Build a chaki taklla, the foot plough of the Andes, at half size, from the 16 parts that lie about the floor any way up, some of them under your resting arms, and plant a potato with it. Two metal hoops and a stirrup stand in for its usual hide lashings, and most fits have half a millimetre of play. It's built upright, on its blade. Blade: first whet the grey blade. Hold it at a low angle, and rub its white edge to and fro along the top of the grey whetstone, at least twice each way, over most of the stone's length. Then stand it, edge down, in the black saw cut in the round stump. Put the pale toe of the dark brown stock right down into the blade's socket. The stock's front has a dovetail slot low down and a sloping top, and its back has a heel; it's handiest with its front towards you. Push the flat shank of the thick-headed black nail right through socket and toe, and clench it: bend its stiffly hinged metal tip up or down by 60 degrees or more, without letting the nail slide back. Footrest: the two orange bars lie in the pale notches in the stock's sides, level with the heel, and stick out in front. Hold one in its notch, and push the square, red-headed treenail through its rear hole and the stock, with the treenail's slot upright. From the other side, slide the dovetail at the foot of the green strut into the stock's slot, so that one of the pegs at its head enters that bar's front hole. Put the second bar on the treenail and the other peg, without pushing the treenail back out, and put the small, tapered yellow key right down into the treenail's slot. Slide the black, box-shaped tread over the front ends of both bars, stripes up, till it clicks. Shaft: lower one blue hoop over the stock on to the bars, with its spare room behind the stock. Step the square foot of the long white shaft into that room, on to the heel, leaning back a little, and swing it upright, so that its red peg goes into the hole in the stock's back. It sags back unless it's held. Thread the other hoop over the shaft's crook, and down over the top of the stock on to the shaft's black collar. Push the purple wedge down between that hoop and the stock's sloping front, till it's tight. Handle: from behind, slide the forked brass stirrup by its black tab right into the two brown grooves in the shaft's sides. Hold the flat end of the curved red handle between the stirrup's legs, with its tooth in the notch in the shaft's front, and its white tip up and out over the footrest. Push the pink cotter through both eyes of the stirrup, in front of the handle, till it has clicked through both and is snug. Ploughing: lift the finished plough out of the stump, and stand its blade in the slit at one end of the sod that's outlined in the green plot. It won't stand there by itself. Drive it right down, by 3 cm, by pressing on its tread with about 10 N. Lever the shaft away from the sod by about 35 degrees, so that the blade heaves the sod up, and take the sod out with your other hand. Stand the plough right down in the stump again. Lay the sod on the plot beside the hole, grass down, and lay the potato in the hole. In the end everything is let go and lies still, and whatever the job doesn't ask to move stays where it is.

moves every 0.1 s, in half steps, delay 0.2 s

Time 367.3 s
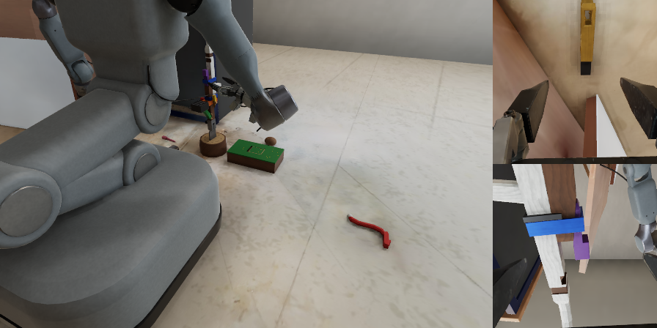C534 R465595550417475549450495413101e518579430 L304670586481597516437501422064e311509546

L491510509502502504500
L490510507
L494508505501502502500
L495502504
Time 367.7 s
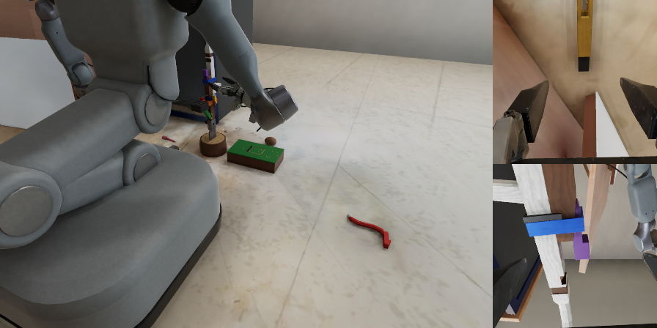C534 R465595550417475549450495413101e518579430 L302671586479596517437500423064e312511548

hold
hold
hold
L497526504500500500473
L495550504500500500473
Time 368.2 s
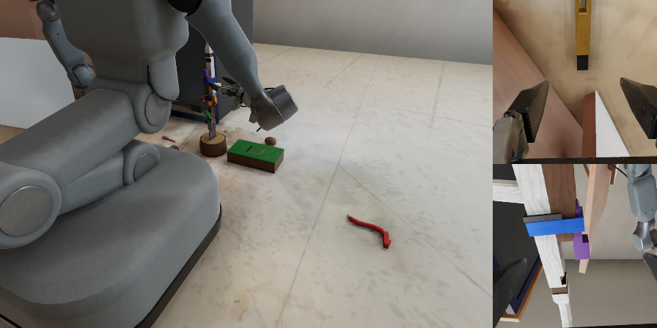C534 R465595550417475549450495413101e518579430 L301672586479596517436500423064e314513549

L491560504498500501481
L485560505500500500495
L487536506
L487520502
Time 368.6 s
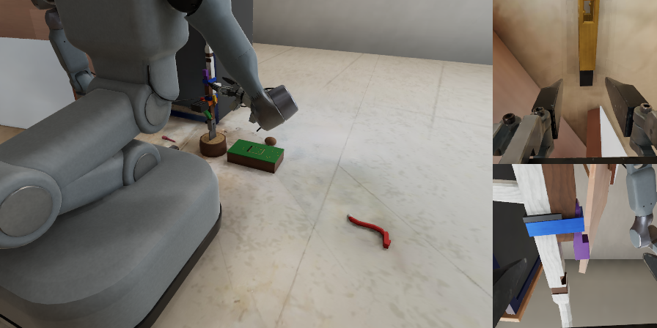C534 R465595550417475549450495413101e518579430 L301681588480596517436500423038e318520552

L494518505
L499514503500500500463
L498504501500500500463
L500500500500500500475
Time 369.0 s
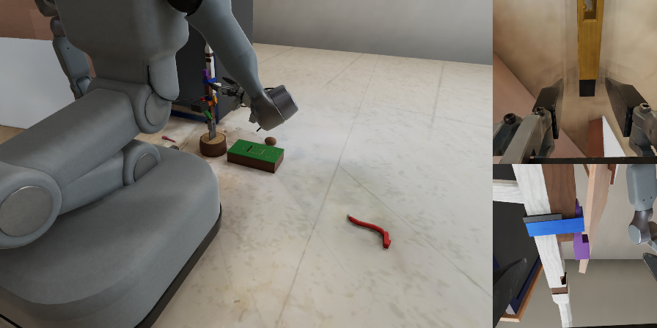C534 R465595550417475549450495413101e518579430 L300686588479596517436500423032e321525553

L500500500500500500488
L500500500500500500488
L500500500500500500488
L500478500
L500456500
L499450498
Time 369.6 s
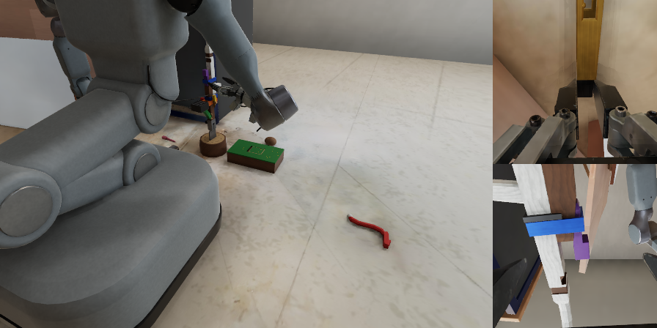C534 R465595550417475549450495413101e518579430 L300685588479596517436500423014e320524552

L503456496
L504476498
L502492499
hold
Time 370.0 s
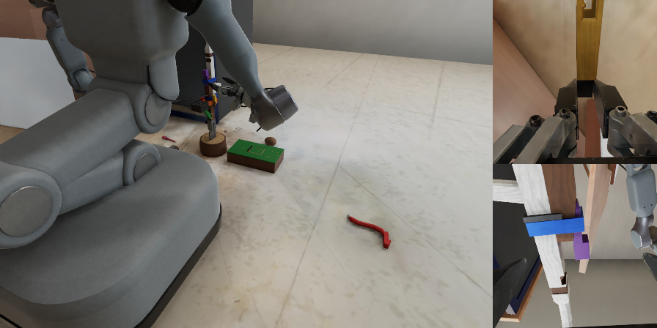C534 R465595550417475549450495413101e518579430 L300677589479596518436500423014e316517550

L496500497
L496500497
L496500497
L496500497
L496500497
L496500497
L496500497
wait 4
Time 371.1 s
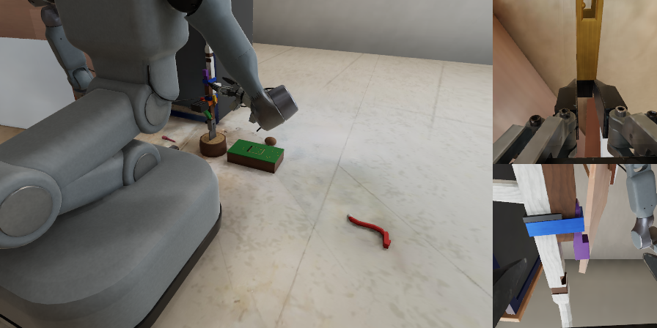C534 R465595550417475549450495413101e518579430 L300677588479596518436500423014e315516549

L526486494501498493490
L552474489501498484490
L567468488501498479490
L572466488502496477490
L574466487502496477490
L548480493500498487490
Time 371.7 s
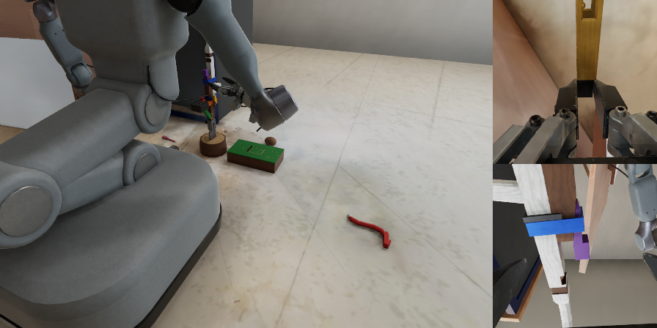C534 R465595550417475549450495413101e518579430 L309671586489598518438508422014e310511545

L548480495500500487490
L560470492502498481490
L569466487503496479490
L549478492502498486490
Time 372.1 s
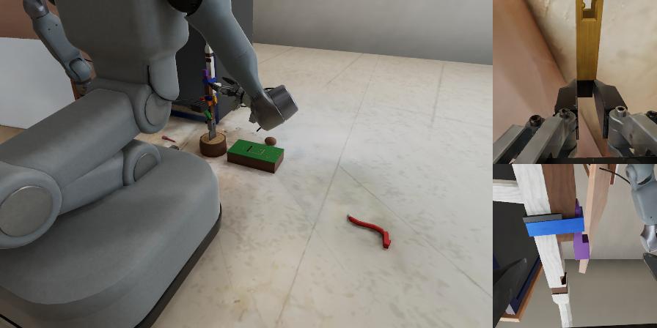C534 R465595550417475549450495413101e518579430 L319666584500598519440515421014e304508538

L550476494501498484490
L560470492502498481490
L571464491503498479490
L553474499502500486490
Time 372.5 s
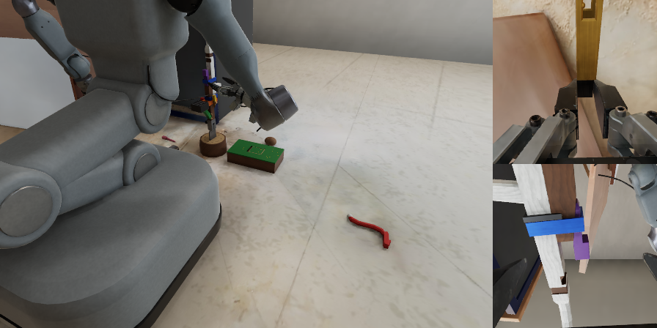C534 R465595550417475549450495413101e518579430 L329661582511597520444523420014e298507530

L551474500502498486490
L563468497502498481490
L573464490502498477490
L549474497504498485490
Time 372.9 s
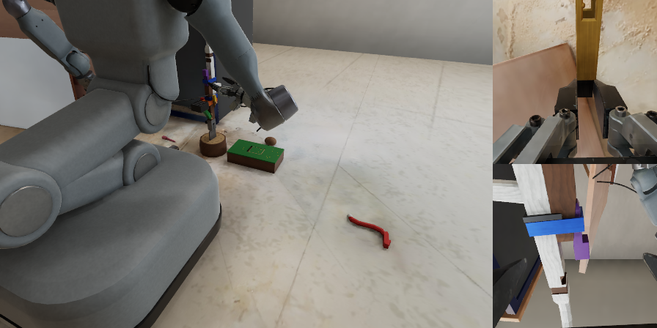C534 R465595550417475549450495413101e518579430 L339655580521595522448530420014e294508522

L547474497502498486490
L560466496502498481490
L573460494503498479490
L547474497502498486490
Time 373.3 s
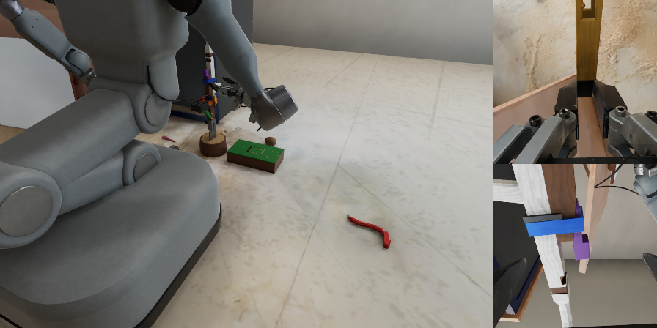C534 R465595550417475549450495413101e518579430 L350650578532592523454536419014e291510515

L549472497504498485490
L560466496504498480490
L574460492502498477490
L547472500502498486490
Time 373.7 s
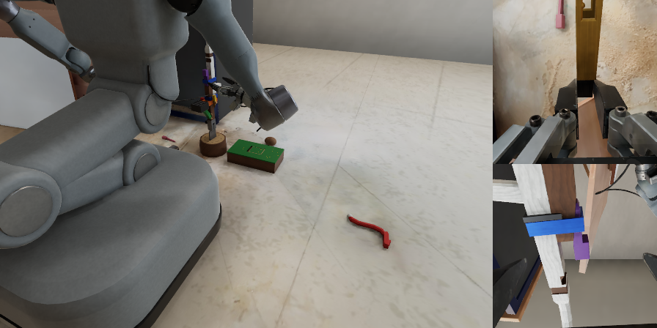C534 R465595550417475549450495413101e518579430 L362644575543587525461543419014e289511509

L546474498502498486490
L560466500504496480490
L571460495502498477490
L545474497501500484490
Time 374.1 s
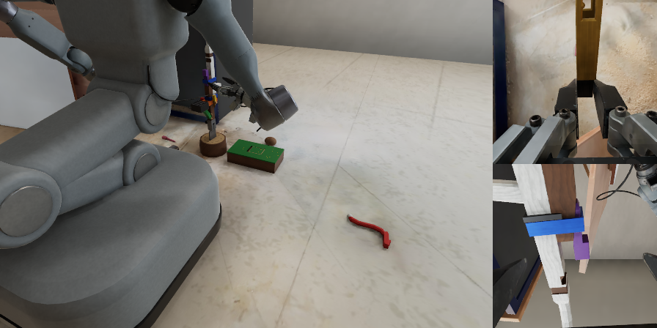C534 R465595550417475549450495413101e518579430 L370639575551581527467548419014e289512507

L543474502502498486490
L557468504502496481490
L572462503504498476490
L545476501501500484490
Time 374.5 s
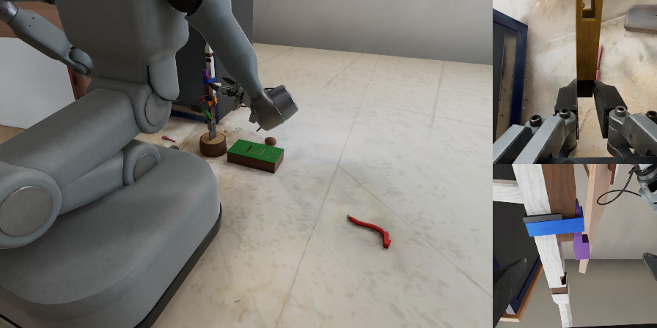C534 R465595550417475549450495413101e518579430 L380633574560574530475553419014e289512508

L540478501500500487490
L556468511502498481490
L567462510502498477490
L541478503502500486490
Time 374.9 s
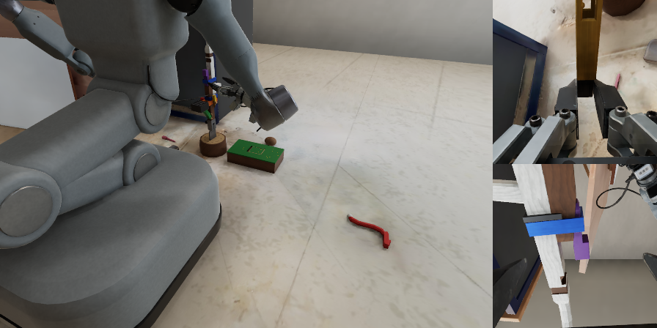C534 R465595550417475549450495413101e518579430 L391627576569565532484557419014e291510515

L538482502500500487490
L552472513501496479490
L561466517502498477490
L537482509500500487490
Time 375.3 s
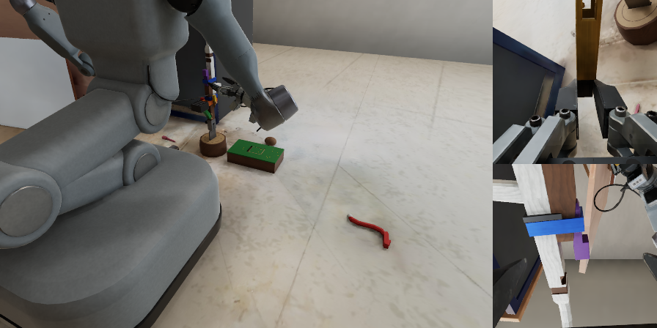C534 R465595550417475549450495413101e518579430 L401620578576554534493560420014e297506528

L536480516500498487490
L550470525501496479490
L562464528504498476490
L537480518502498486490
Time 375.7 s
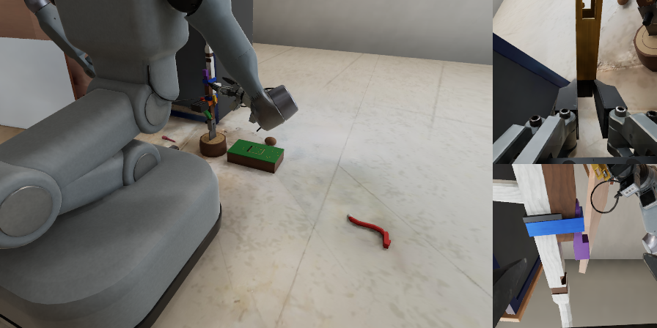C534 R465595550417475549450495413101e518579430 L411615581582544536502561421014e304505539

L536480521502498486490
L548470532501496479490
L561466535502498477490
L537480522502498486490
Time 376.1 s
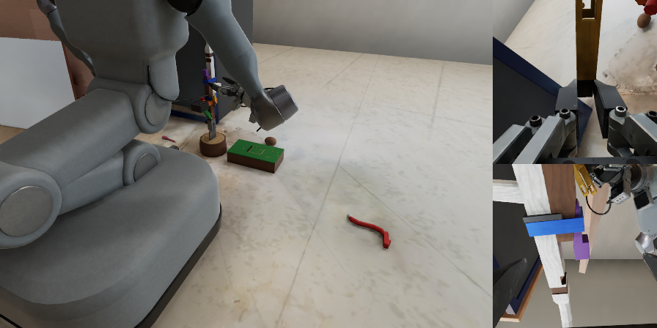C534 R465595550417475549450495413101e518579430 L420610585586532538512561422014e311508546

L534480526502498486490
L545470534503496479490
L558464539504496476490
L536480525502498486490
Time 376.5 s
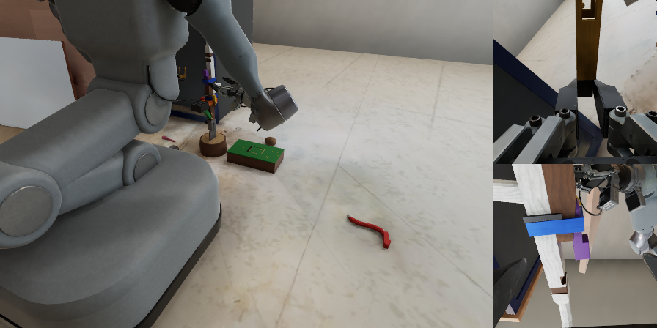C534 R465595550417475549450495413101e518579430 L428604591589520540521560423014e318511552

L536478525502498486490
L547470533501496479490
L560464538501498475490e535542517
L535478528501498484490e515532504
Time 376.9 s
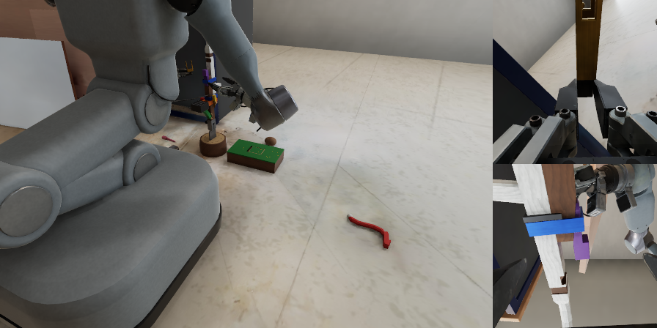C534 R465595550417475549450495413101e518579430 L437599596590508542530558424014e324516557

L528480527502496486490
L533478524502496486490
L538476524502498486490
L528480522500498487490e511528499
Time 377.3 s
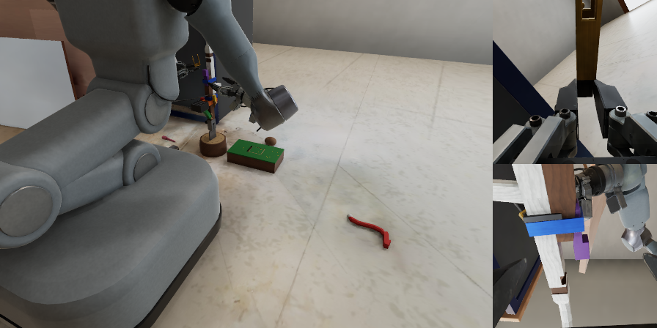C534 R465595550417475549450495413101e518579430 L445594602590497544538555426014e329523559

L520486519502498490490e502528495
L516488515500498491490
L514488511501498493490
L514488511501498493490
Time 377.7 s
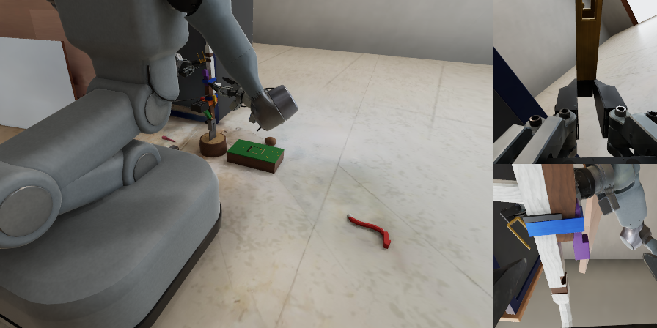C534 R465595550417475549450495413101e518579430 L450591605589490544543553426014e333527560

L512490512499498494490
L513490509499500494490e496522491
L513488509501500493490e492524488
L505492511
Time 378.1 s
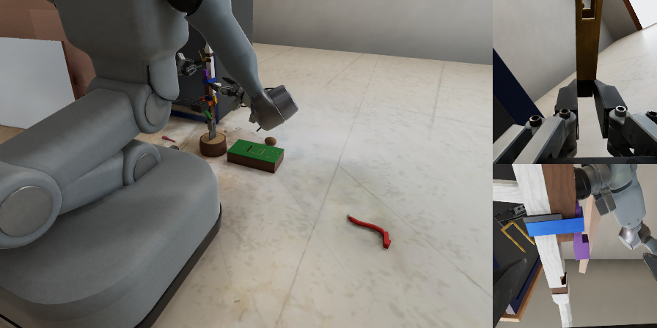C534 R465595550417475549450495413101e518579430 L454590606588486545545551426014e335530560

L503496507
L504496503
L501496502
L501496502
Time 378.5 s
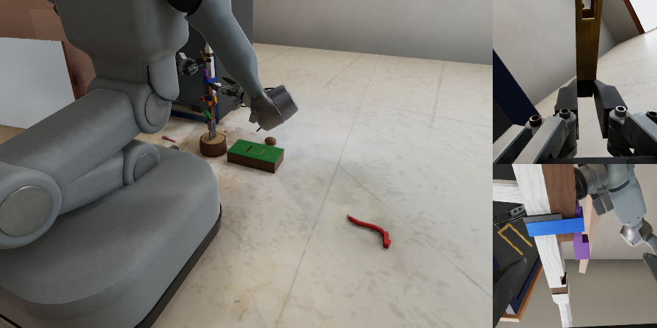C534 R465595550417475549450495413101e518579430 L454589608588484545546550427014e334532559

L501496502
L501496502
L501496502
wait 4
L507500497504500503490e507498506
L524502491514506507490e528492518
L550502479527516511490e557480533
L564498476541522516490e582466543
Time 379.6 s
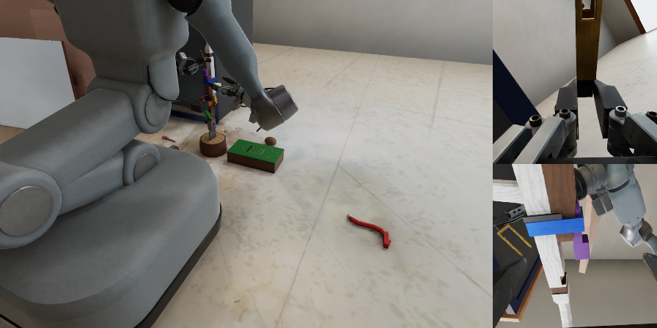C534 R465595550417475549450495413101e518579430 L455589607588484544546552428014e336531560

L567488473555528518490e599448546
L564476472565534520490e611432543
L558464473571538520490e614416535
L545452479574542516490e612410522
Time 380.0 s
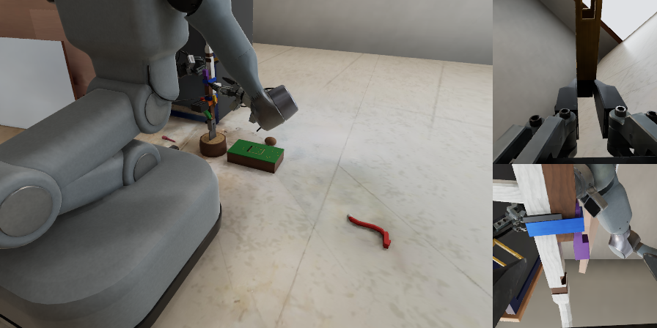C534 R465595550417475549450495413101e518579430 L469586600596482522527577442014e353524568

L531452481570542513490e604410510
L515454489561538513490e587418501
L506462493547530511490e564432494
L500474500529518506490e539458495
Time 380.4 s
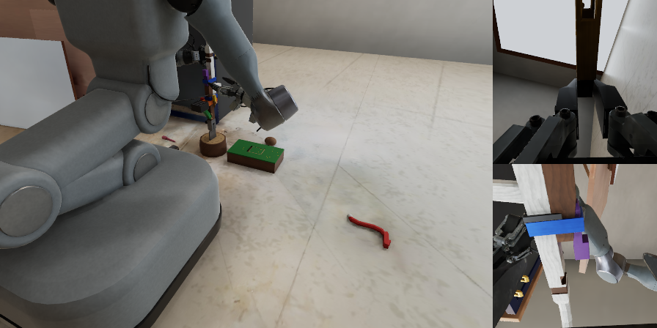C534 R465595550417475549450495413101e518579430 L479576592598490484507598482014e374508572

L496492502512508503490e516484497
L496502502
hold
hold
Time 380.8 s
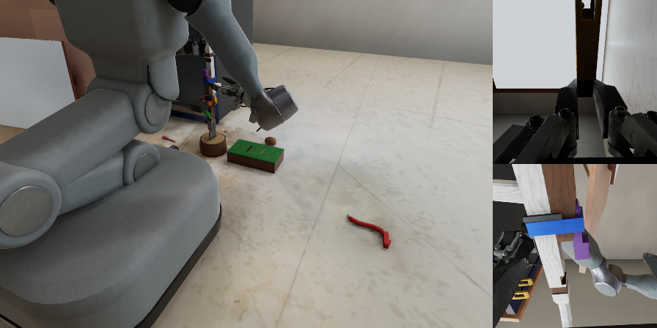C534 R465595550417475549450495413101e518579430 L480572592596498472502600499014e382500571

hold
L492502493
L490502487
L489500485e457500503
L491498491e446504503
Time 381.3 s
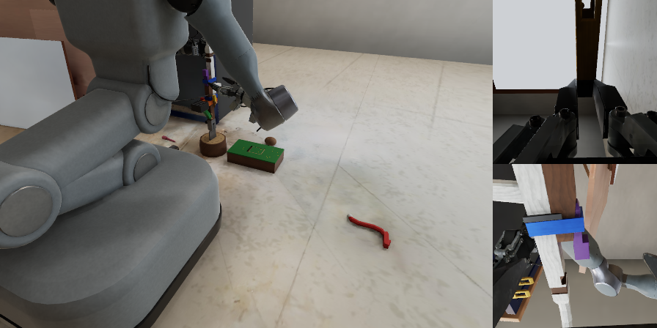C534 R465595550417475549450495413101e518579430 L479572591596498472502600499014e381500571

L496492495
L497496488
L491500486500498500490e461502501
L493498490e453506500
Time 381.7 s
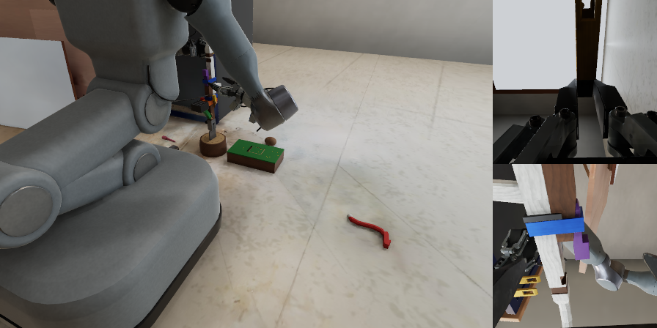C534 R465595550417475549450495413101e518579430 L477572589596498472502600499014e375500572

L498492496
L503496496
hold
hold
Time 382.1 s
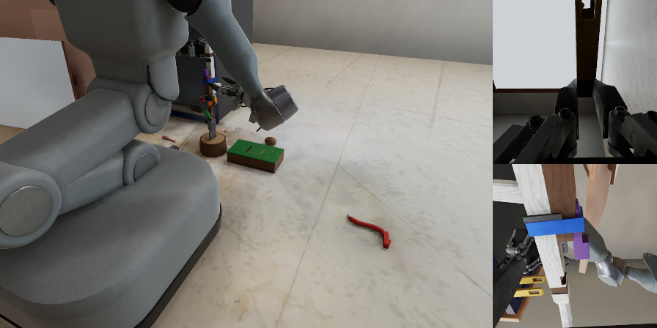C534 R465595550417475549450495413101e518579430 L476572587596498473502600499014e369501572

L497500495
L495498489502500499490
L495498489
L494498492e471506498
L495500494e466510498
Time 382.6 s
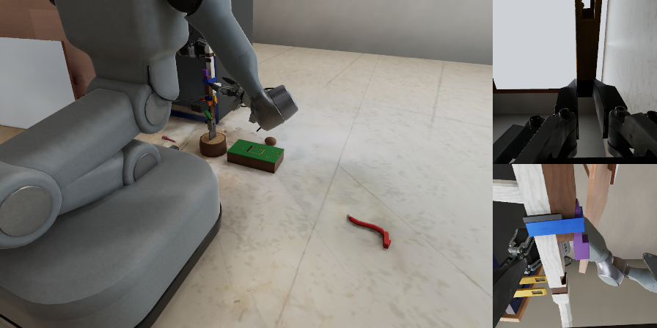C534 R465595550417475549450495413101e518579430 L476572586596498473502600500014e368501572

L498496496
L500496491
L497498493
L494498492
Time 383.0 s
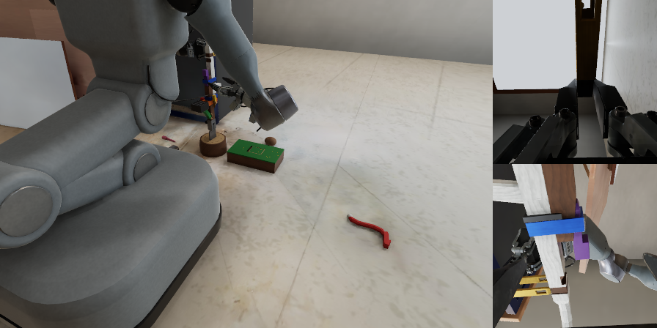C534 R465595550417475549450495413101e518579430 L475572585596498473502600500014e364501571

L493498490e477504498
L492500488e474504497
L492498488
L497500488
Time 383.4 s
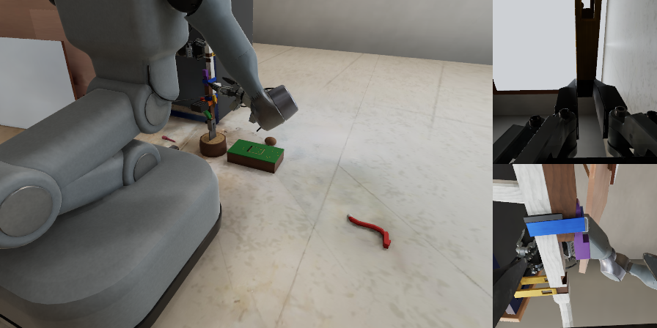C534 R465595550417475549450495413101e518579430 L474572583596498473502600500014e362501571

L496500491
L493500490
L493500490
L493500490
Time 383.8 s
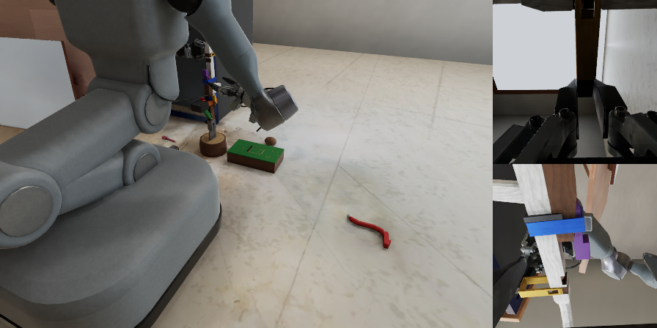C534 R465595550417475549450495413101e518579430 L473572581596498473502600500014e359502571

L492498488e479502497
L491500491e479504497
L493500490
L494500487
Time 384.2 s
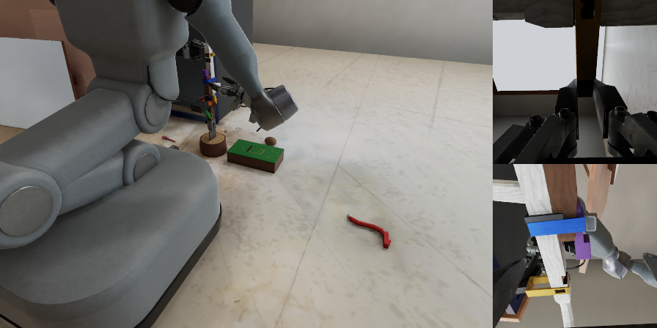C534 R465595550417475549450495413101e518579430 L471572579596498473502600500014e357501570

L495500489
L495500489
L492500488
L493500490
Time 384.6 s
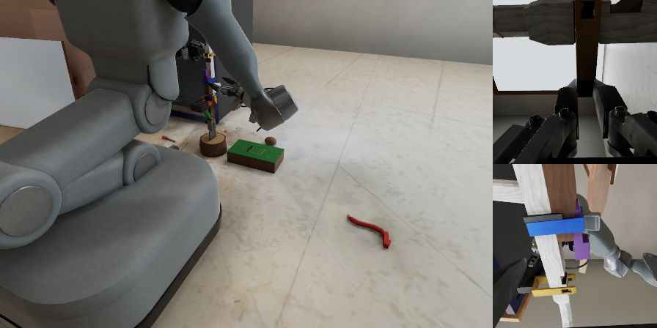C534 R465595550417475549450495413101e518579430 L470572576596498473502600500014e355501570

L493500490
L492500488
L491500491
L493500490
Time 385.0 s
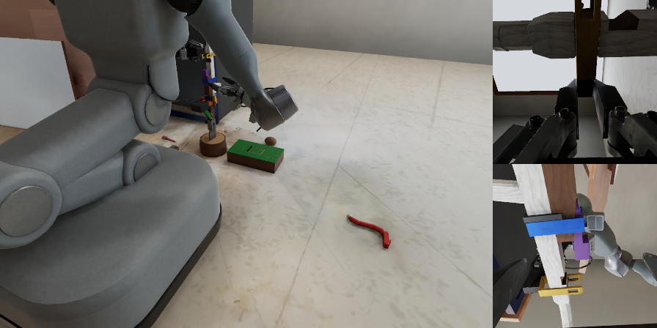C534 R465595550417475549450495413101e518579430 L469572574596498473502600500014e354501570

L493500490
L493500490e482504495
L493500490e480504496
L492500488
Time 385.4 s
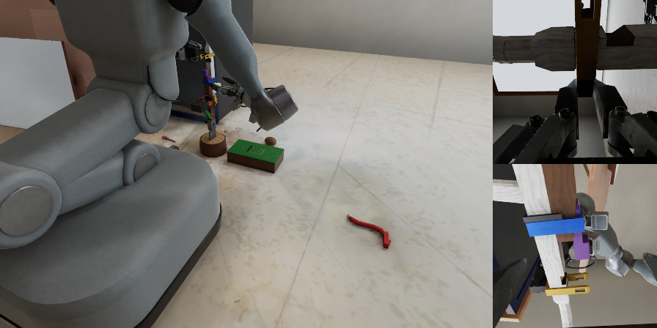C534 R465595550417475549450495413101e518579430 L467572572596498473502600500014e352500569

L495500489
L496500491
L494500492
L495500494
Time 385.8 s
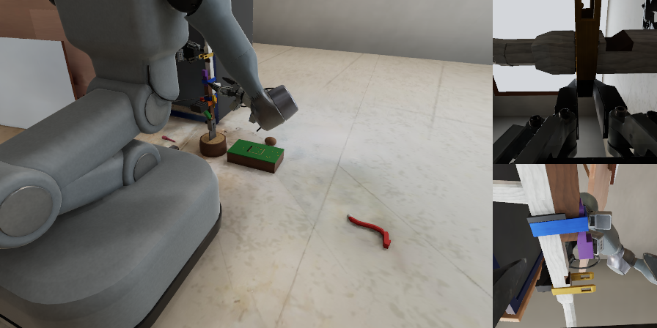C534 R465595550417475549450495413101e518579430 L466572571596498473502600500014e349501569

L496502497
hold
hold
L499502498500500500517
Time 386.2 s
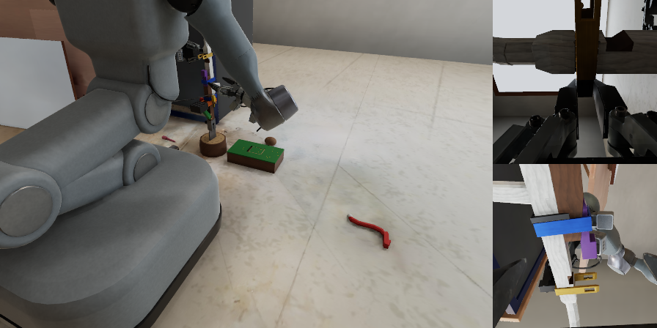C534 R465595550417475549450495413101e518579430 L466572570596498473502600500014e349501568

L499502498500500500517
L500502500500500500514
L500502500500500500505
hold
hold
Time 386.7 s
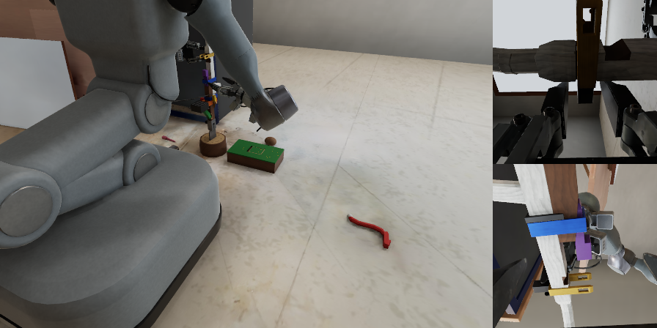C534 R465595550417475549450495413101e518579430 L466572570596498473502600500029e349501568

hold
hold
R516508486495508503462 L484500503500492500500
R532516474488514508462 L469500506500484500500
R545526459483520510472 L454502506499478503500
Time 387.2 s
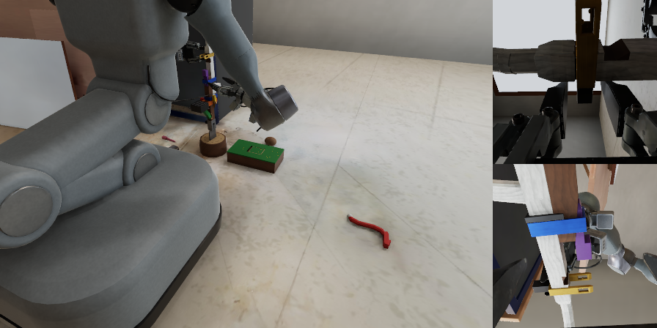C534 R465595550417475550449494414096e518578428 L465572570596498474503600500030e347501568

R551526458481522511490 L452500501498476501500
R538520464486516509500 L462498498498480501500
R537518467486516509500 L467522500494484510534
R546520463485522511500e481484436 L463540506491482518534
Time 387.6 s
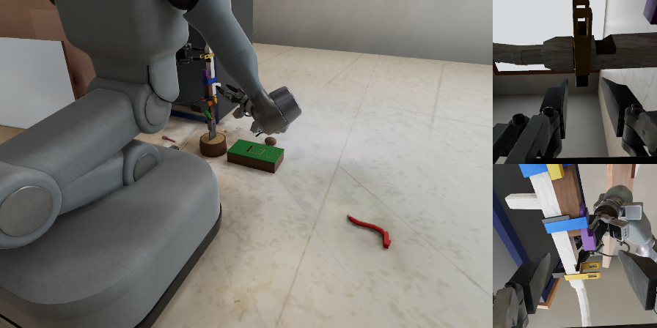C534 R474600543427476564439481423063e518575416 L457573571599499489502600501030e337499564

R538522464486516509500e476488445 L468538506492486517523
R539520466485518509500 L471538505491488518507
R549518464484522512500 L468548511488484521500
R538520462486516509500 L472542507491488518500
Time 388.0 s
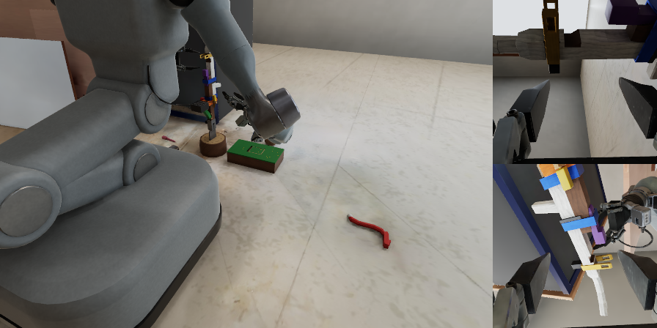C534 R482604537437478575432469434063e515571405 L450581573600510500490599495062e331498561

R538520464486516509500 L473542504491490518500
R549520464484522512500 L468550511489486523500
R537522467486516509500e479482459 L470542507491488518500
R537520465486516509500e477482460 L472538507491488518500
